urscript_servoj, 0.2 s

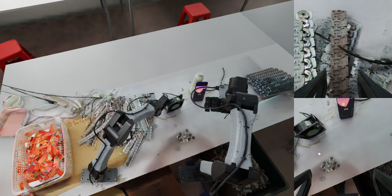R joints -15 78 95 -83 -6 -8, 275 -334 296, 42 0 -91, -10 -99 -4, 93. L joints -46 130 97 -41 -35 -50, 412 -4 44, 57 23 -79, 21 -97 -14, 46. Camera -88 4 974, 53 0 -85, -1 -100 -1
servoj([-0.2683, 1.3640, 1.6650, -1.4534, -0.1065, -0.1310]) # right
rq_move(13) # right
servoj([-0.7976, 2.2730, 1.6989, -0.7083, -0.6110, -0.8649]) # left
rq_move(136) # left

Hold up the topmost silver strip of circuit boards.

rq_move(16) # right
servoj([-0.7976, 2.2891, 1.6907, -0.7003, -0.6301, -0.8582]) # left
